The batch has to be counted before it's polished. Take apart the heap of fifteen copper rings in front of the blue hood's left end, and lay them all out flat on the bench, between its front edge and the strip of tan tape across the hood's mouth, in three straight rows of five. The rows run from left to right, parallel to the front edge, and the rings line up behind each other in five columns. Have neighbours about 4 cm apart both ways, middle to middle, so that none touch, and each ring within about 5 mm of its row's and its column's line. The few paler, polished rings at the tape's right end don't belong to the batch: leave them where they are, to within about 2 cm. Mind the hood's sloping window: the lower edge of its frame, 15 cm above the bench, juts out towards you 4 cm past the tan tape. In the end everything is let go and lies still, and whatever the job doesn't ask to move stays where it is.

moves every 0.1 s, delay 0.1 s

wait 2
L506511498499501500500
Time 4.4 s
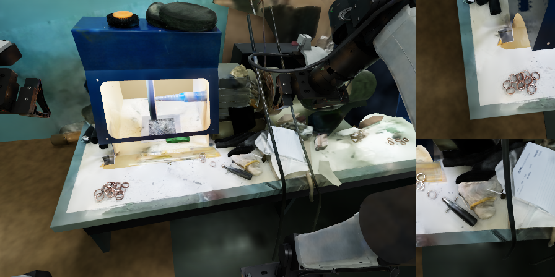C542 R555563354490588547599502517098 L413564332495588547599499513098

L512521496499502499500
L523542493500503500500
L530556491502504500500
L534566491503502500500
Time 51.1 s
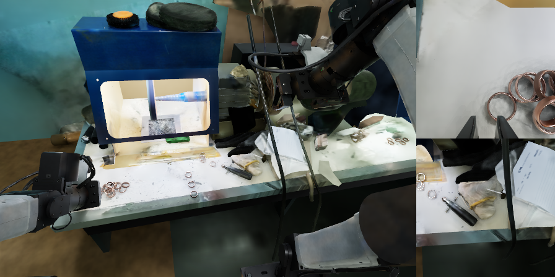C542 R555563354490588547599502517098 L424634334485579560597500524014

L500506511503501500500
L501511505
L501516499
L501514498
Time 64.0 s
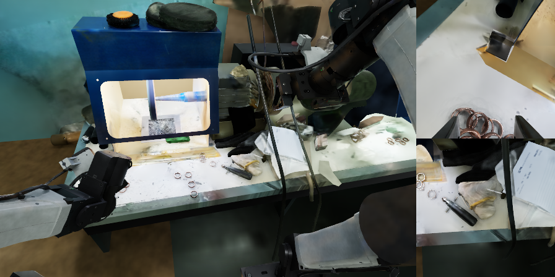C542 R555563354490588547599502517098 L434622339462557573577475559037

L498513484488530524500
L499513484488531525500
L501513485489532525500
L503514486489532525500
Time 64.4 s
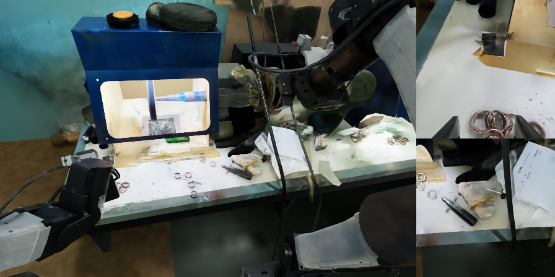C542 R555563354490588547599502517098 L432621337470553579593496537037

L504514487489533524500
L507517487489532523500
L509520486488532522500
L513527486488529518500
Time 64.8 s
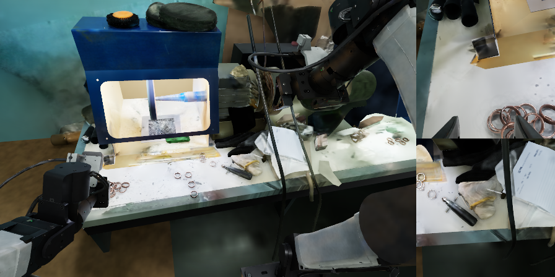C542 R555563354490588547599502517098 L431620336480552583598519511037

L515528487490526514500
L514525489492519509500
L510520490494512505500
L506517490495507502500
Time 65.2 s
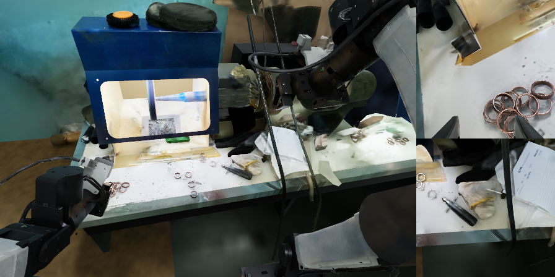C542 R555563354490588547599502517098 L434622335490554584594532490037

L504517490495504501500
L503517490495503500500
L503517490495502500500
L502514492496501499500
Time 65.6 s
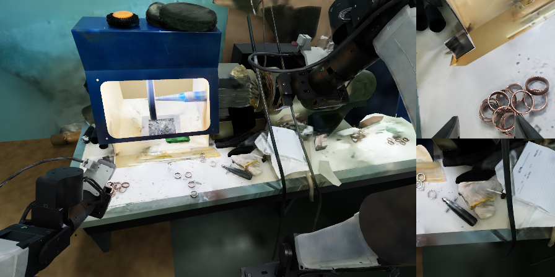C542 R555563354490588547599502517098 L435624334493555583593534486037

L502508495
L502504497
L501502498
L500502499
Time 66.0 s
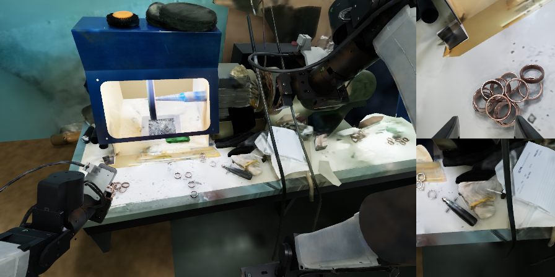C542 R555563354490588547599502517098 L435626333493557582593534484037

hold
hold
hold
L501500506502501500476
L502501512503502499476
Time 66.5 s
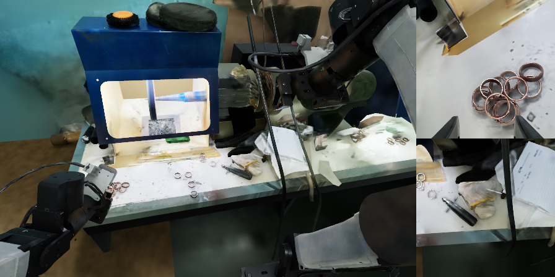C542 R555563354490588547599502517098 L435626333493557582593533484030

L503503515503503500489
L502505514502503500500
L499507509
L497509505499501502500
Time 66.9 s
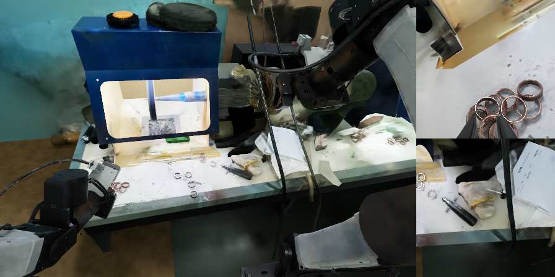C542 R555563354490588547599502517098 L436628337496555583593532483013

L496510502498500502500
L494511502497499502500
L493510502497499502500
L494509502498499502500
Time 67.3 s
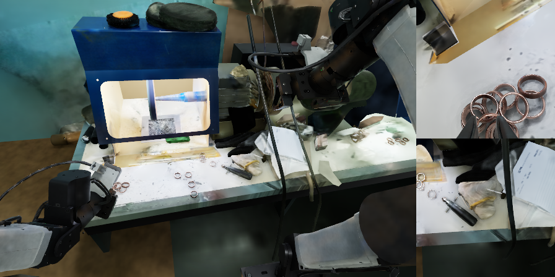C542 R555563354490588547599502517098 L435632338496558581593531483013

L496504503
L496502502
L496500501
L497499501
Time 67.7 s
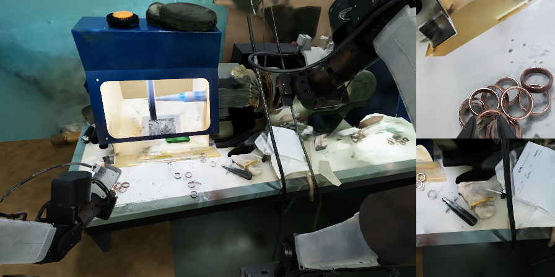C542 R555563354490588547599502517098 L435634338495559581593531483013

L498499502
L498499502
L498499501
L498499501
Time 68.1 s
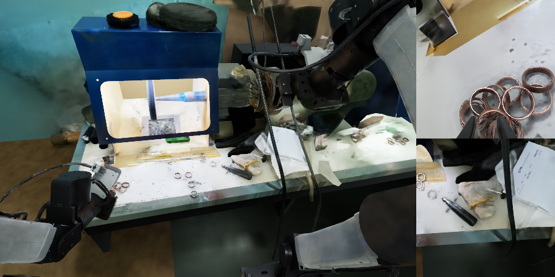C542 R555563354490588547599502517098 L434634338495559581593532483013

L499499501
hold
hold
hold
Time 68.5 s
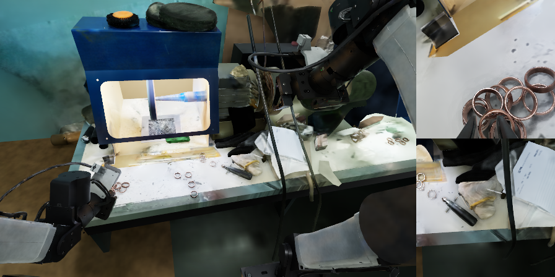C542 R555563354490588547599502517098 L434634338494559581593533483013

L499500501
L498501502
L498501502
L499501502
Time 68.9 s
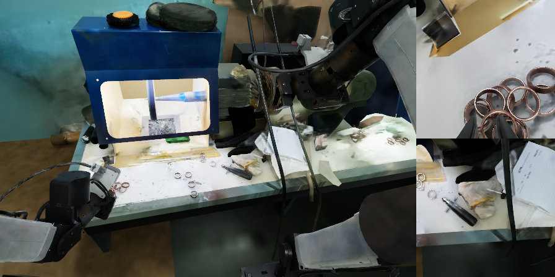C542 R555563354490588547599502517098 L434634338494559581593533483013

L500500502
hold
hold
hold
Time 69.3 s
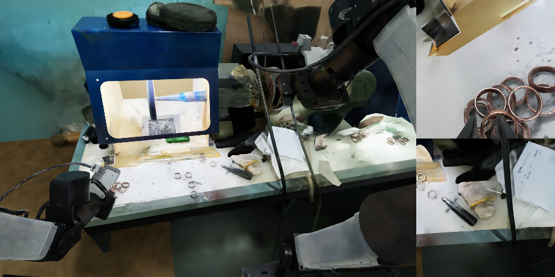C542 R555563354490588547599502517098 L433635338494559581593533483013

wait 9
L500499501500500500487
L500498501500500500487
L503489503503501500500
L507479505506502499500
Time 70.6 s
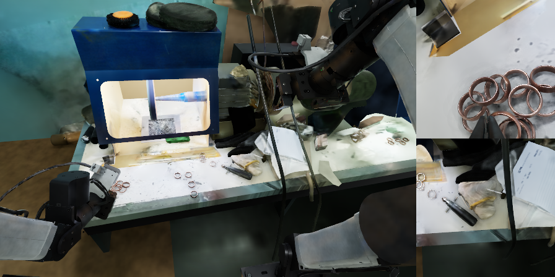C542 R555563354490588547599502517098 L433635338494559581593533483002

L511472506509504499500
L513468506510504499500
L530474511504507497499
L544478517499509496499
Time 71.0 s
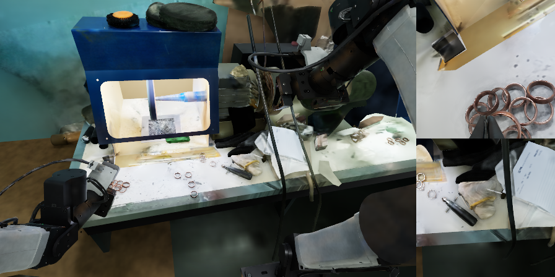C542 R555563354490588547599502517098 L436629339497555584592533481002

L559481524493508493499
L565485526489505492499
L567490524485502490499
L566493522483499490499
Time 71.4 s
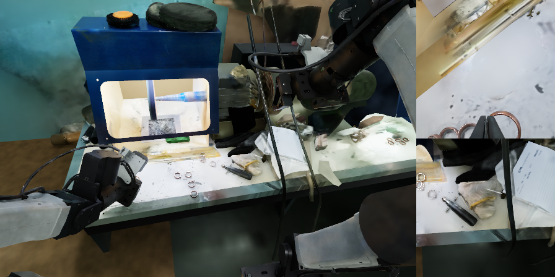C542 R555563354490588547599502517098 L456627344511566574589526463002

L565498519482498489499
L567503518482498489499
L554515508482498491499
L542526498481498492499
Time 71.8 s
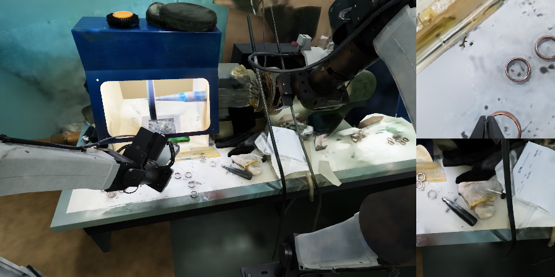C542 R555563354490588547599502517098 L476629350517580557590512457002

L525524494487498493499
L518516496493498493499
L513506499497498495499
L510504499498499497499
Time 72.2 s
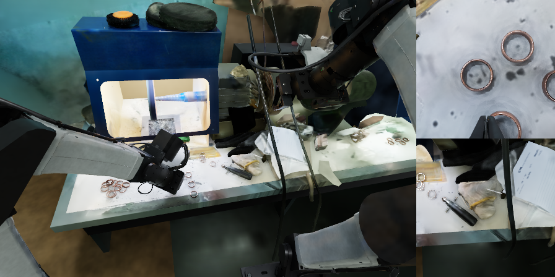C542 R555563354490588547599502517098 L483637349520587545590501457002

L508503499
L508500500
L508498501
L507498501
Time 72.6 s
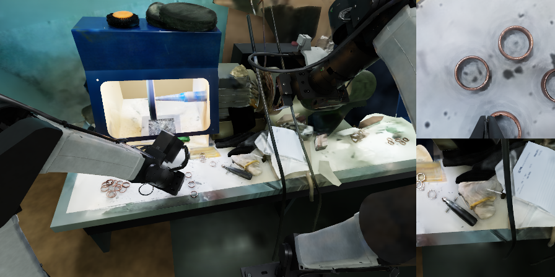C542 R555563354490588547599502517098 L483639348520588544591500458002

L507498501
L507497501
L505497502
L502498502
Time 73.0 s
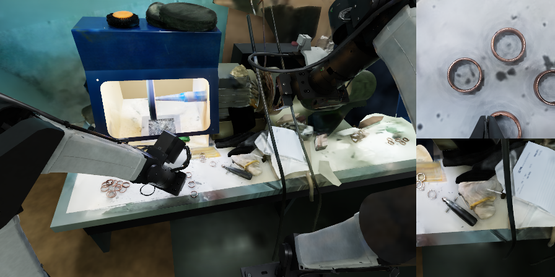C542 R555563354490588547599502517098 L484638348521587544591499458002

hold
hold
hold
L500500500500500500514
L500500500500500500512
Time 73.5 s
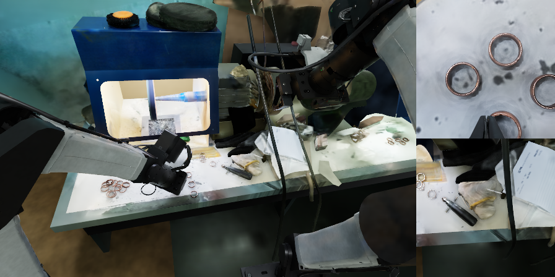C542 R555563354490588547599502517098 L485638348522587544591499458003

L500500500500500500508
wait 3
L501492502502500499500
L502484504504500498500
L500480504505499497500
L498475504506498497500
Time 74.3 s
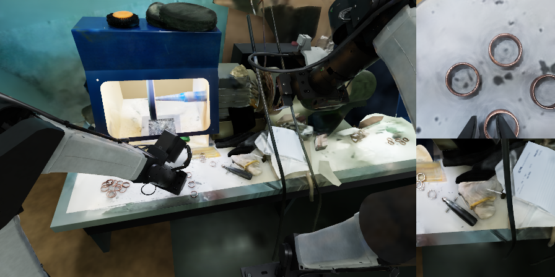C542 R555563354490588547599502517098 L485638348522587544591499458013

L479474496507493497500
L459478487506489498500
L432489475505481500500
L414500471504475502500
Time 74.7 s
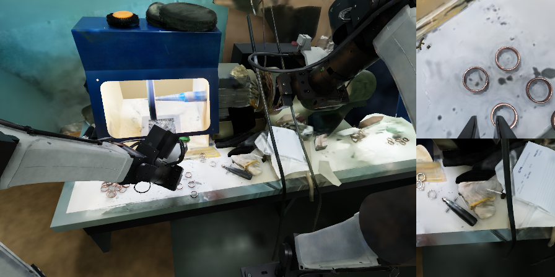C542 R555563354490588547599502517098 L480629347524582552593497463013

L406505469505470502500
L404504470506469502500
L410506471505470502500
L418509471503472503500
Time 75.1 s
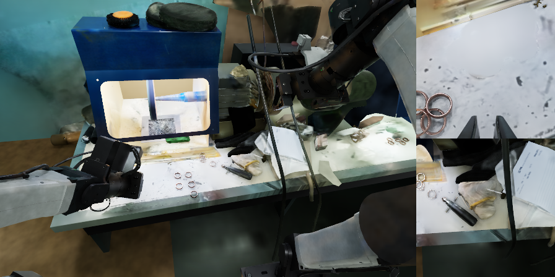C542 R555563354490588547599502517098 L452627340507578562600497492013

L445514476501482503500
L467517481499490503500
L484516485498496503500
L490513487497499502500
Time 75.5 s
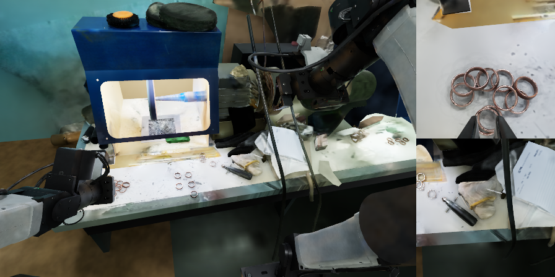C542 R555563354490588547599502517098 L435628336494575566599497512013

L493511488497500502500
L494510489497500502500
L495510489497500503500
L495509489497500502500
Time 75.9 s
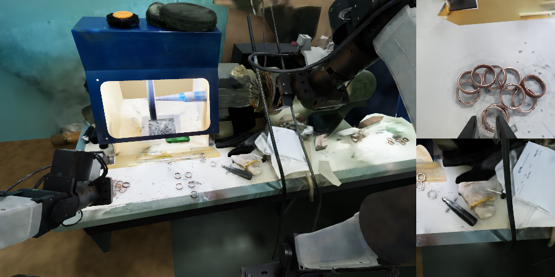C542 R555563354490588547599502517098 L434629335493575565599497513013

L496508491
L497505494
L499504496
L500502498
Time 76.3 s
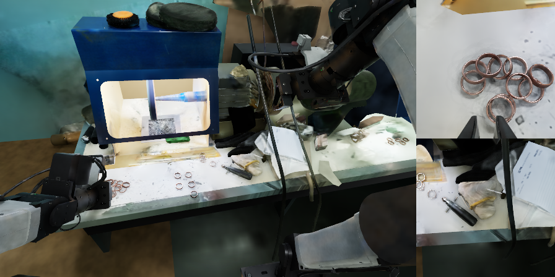C542 R555563354490588547599502517098 L433631333493576564599499513013

L500501499
hold
hold
L502501503500503500524
L504502507500505500524
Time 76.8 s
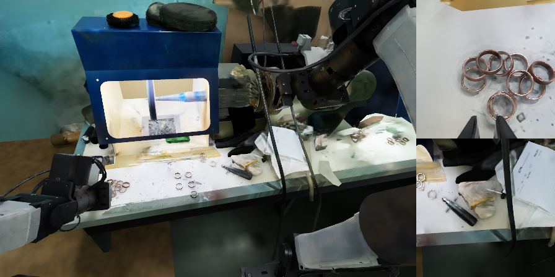C542 R555563354490588547599502517098 L433631333492577564599499513019

L506504510499507501511
L509506512499508500500
L508505513500507500500
L507504513500506499500
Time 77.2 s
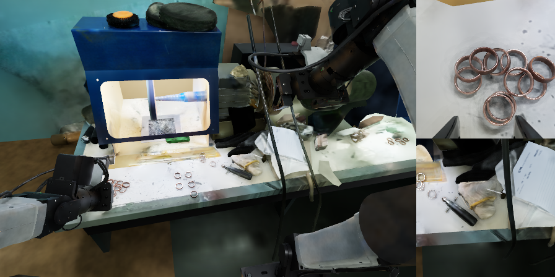C542 R555563354490588547599502517098 L434634334495578562600501507036

L505504511501504499500
L504504510502503499500
L503503508
L502507503
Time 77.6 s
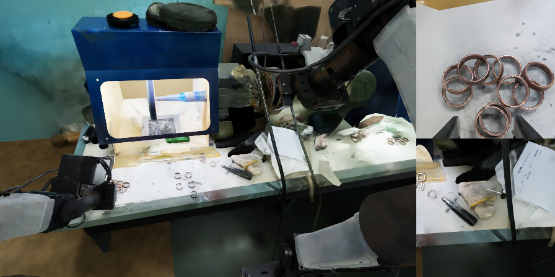C542 R555563354490588547599502517098 L435636336497578563600500504036

L502507501
L502507500
L502504501
L502502501
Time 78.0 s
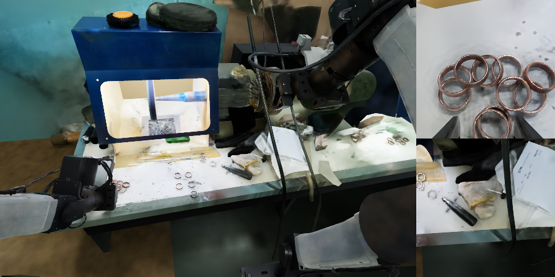C542 R555563354490588547599502517098 L435638337497578563600500504036

L502502501
L502501501
L501501501
hold
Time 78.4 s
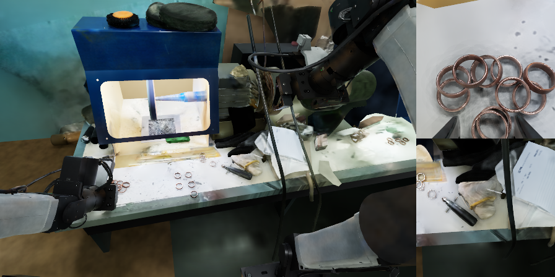C542 R555563354490588547599502517098 L436638337498578563600500503036

hold
hold
hold
hold
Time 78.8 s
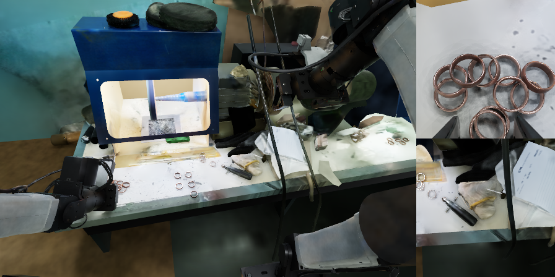C542 R555563354490588547599502517098 L436638337498578563600500503036

L500500501500499500477
L500500500500499500477
L500491502503500500488
L500483504506500500492
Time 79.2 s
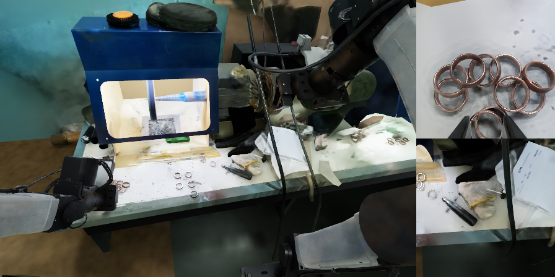C542 R555563354490588547599502517098 L436638337498578563600500503022

L503477504507500500492
L505477501507501500492
L523485500503507500490
L540492500500512500490
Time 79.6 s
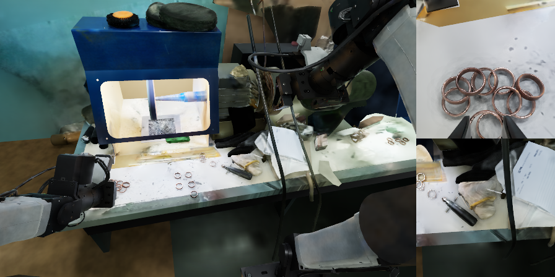C542 R555563354490588547599502517098 L437633337500574567600499502022

L558498499498517501490
L567494504498518501490
L572489509500517500490
L573486512501516500490
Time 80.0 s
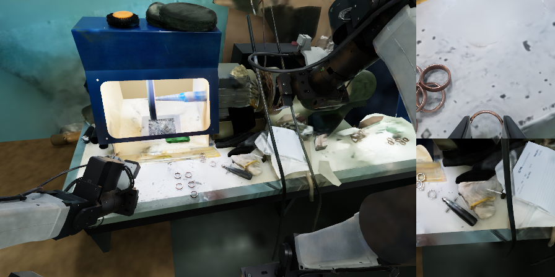C542 R555563354490588547599502517098 L456635334514578561597500478022

L572488511500515499490
L572490510500514499490
L558498507500511500490
L545507504499509500490
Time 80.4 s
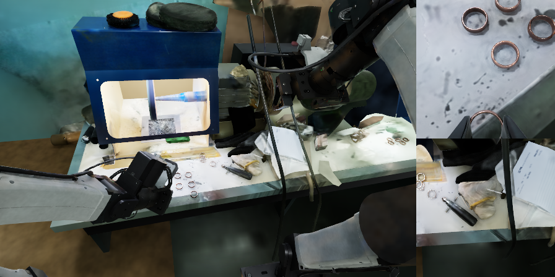C542 R555563354490588547599502517098 L480635336526580555590500457022

L526507506501504499490
L518502508502502498490
L513497508503500498490
L511498506501500499490
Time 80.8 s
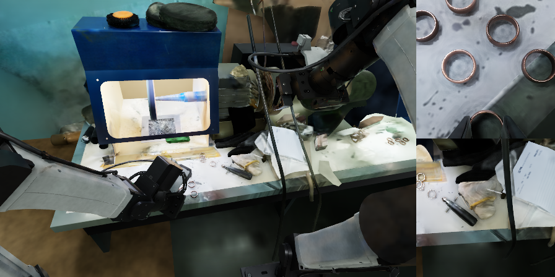C542 R555563354490588547599502517098 L486640336528581552588500452022

L510496505
L509496505
L508496504
L508496504
